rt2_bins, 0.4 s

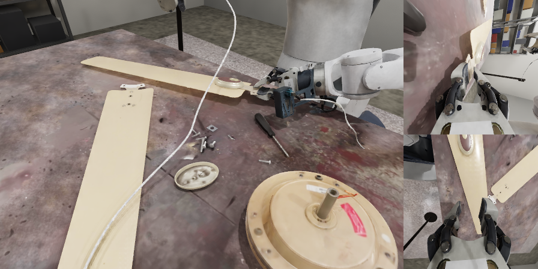R 346 -253 200, 6 41 -91, 98 16 14, 41. L 287 5 35, 39 -85 -35, 0 -38 92, 9. Camera 806 355 384, -51 -57 -65, -74 67 0

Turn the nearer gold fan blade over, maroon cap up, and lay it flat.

0 128 128 128 128 128 128 171 128 128 119 141 150 132 255
